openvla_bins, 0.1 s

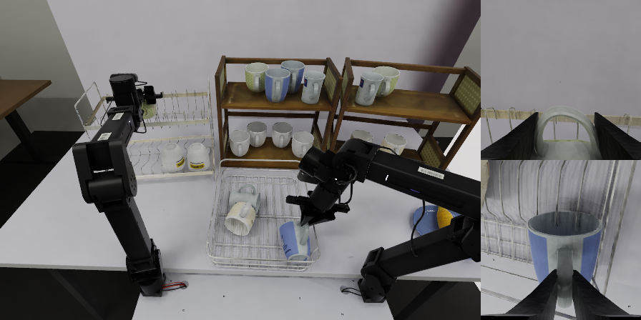R 176 169 694, -28 74 61, 96 19 20, 13. L -351 -239 891, -18 -53 83, 98 -10 15, 51. Camera 704, 0 -76 -65

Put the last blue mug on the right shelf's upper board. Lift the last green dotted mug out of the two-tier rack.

128 127 128 128 128 128 0 128 127 127 128 128 128 30
